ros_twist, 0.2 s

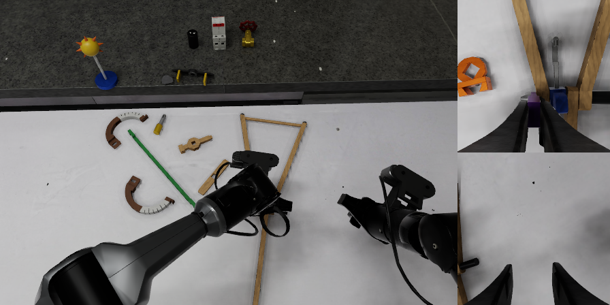R 259 -287 125, 41 2 -91, -49 -84 -24, 28. L 321 -86 49, 26 -6 -96, -21 -98 0, 9. Camera 91 -23 710, 48 -2 -88, -5 -100 0

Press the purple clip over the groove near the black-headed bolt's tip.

right_twist: {linear: {x: 0.000, y: 0.000, z: 0.000}, angular: {x: 0.00, y: 0.00, z: 0.00}}
right_gripper: {position: 0.028}
left_twist: {linear: {x: 0.004, y: 0.001, z: -0.020}, angular: {x: 0.00, y: 0.01, z: -0.02}}
left_gripper: {position: 0.000}
